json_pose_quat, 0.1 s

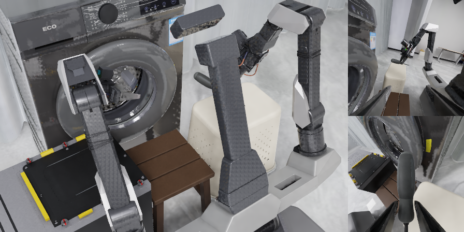R 308 -223 525, 34 49 -81, 55 -80 -25, 25. L 314 122 656, -16 -91 -38, -97 7 24, 58. Camera -581 575 1467, 61 -42 -67, -56 -83 0
{"right": {"position": [0.308, -0.223, 0.525], "rotation": [0.202, -0.918, -0.247, -0.237], "gripper": 0.025}, "left": {"position": [0.314, 0.122, 0.656], "rotation": [0.469, 0.614, -0.561, 0.298], "gripper": 0.058}}

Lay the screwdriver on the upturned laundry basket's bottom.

{"right": {"position": [0.311, -0.276, 0.507], "rotation": [0.123, -0.956, -0.159, -0.215], "gripper": 0.000}}
